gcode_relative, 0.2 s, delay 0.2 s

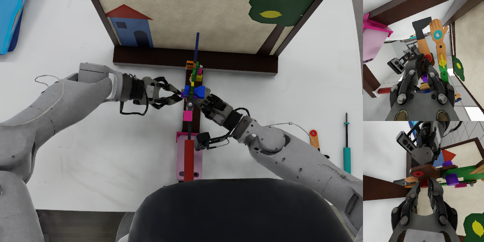R 427 -6 135, 56 82 -6, 25 -9 96, 19. L 429 40 137, -3 -92 -38, 96 -13 25, 0. Camera 193 31 1072, 17 0 -99, 1 -100 0

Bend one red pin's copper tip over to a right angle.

T1 G91 G1 X0.1 Y0.2 Z1.0 A0.0 B0.0 C0.0 S0.0
T2 G91 G1 X-1.0 Y-2.5 Z-0.6
